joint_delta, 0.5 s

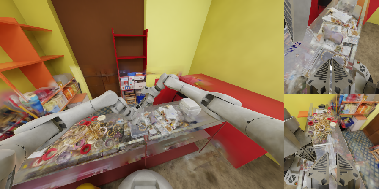R joints 13 -26 -61 -73 10 -31 72, 601 47 175, 1 59 -81, 100 5 5, 31. L joints 5 47 55 -115 -81 74 20, 494 41 73, 28 -34 -90, -78 -63 0, 5. Base. Camera 50 26 671, 84 0 -54, -1 -100 0

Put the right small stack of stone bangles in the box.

R500500500500500500500499 L479513591516528421485495 B500500500
